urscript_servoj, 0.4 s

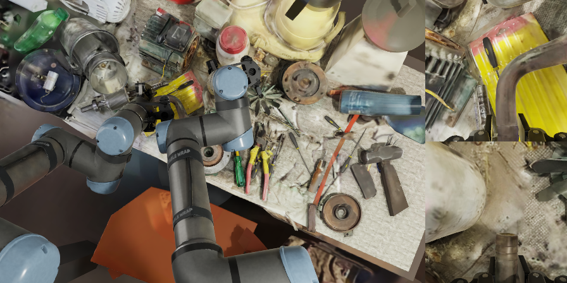R joints -55 -136 -79 -40 93 78, 721 57 25, 19 20 -96, -65 -71 -28, 27. L joints -89 -115 -125 1 93 61, 599 194 47, 51 6 -86, -73 -49 -47, 31. Camera 391 -88 1278, 14 7 -99, 43 -90 0
servoj([-0.9563, -2.3703, -1.3718, -0.6913, 1.6258, 1.3609]) # right
rq_move(175) # right
servoj([-1.5580, -2.0073, -2.1860, 0.0218, 1.6299, 1.0619]) # left
rq_move(164) # left

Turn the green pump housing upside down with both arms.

rq_move(255) # right
servoj([-1.5611, -2.0041, -2.1739, -0.0199, 1.6324, 1.0515]) # left
rq_move(162) # left
